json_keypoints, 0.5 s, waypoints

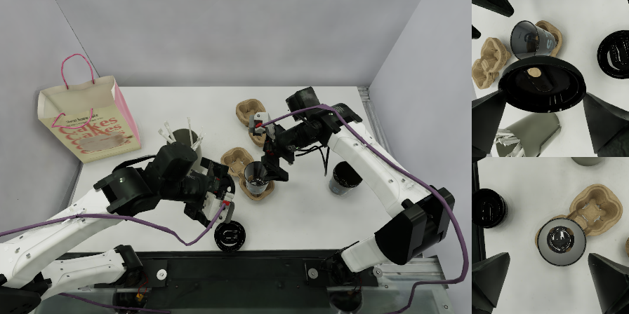R 262 -79 211, 2 72 -70, 100 -8 -5, 94. L 171 50 227, 18 -74 -65, -81 27 -53, 89. Camera -112 10 854, 52 -1 -86, 0 -100 1
{"right": {"points": [259.9, -165.1, 294.6, 204.9, -74.9, 213.9, 318.9, -83.7, 207.6]}, "left": {"points": [149.0, 138.7, 305.7, 126.6, 64.9, 198.7, 214.6, 35.6, 256.2]}}

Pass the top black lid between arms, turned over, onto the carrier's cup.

{"right": {"points": [270.1, -170.6, 283.6, 210.7, -52.1, 271.9, 325.6, -50.5, 269.3]}, "left": {"points": [256.3, 146.9, 289.4, 231.4, 30.1, 235.0, 295.3, 25.4, 319.7]}}
